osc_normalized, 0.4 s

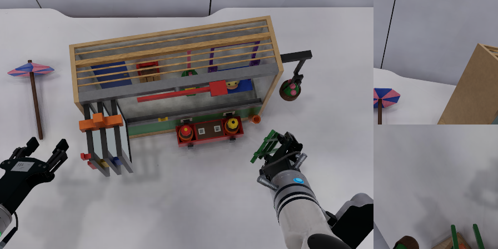R 334 -155 133, 61 -6 -79, -66 50 -56, 37. L 330 238 190, 81 -31 -50, -16 -93 33, 53. Camera 156 4 868, 30 0 -96, -1 -100 0

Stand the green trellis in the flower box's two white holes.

[0.040, 0.215, 0.056, 0.339, 0.012, -0.314, 0.03, 0.000, 0.000, 0.000, 0.000, 0.000, 0.000, -0.97]
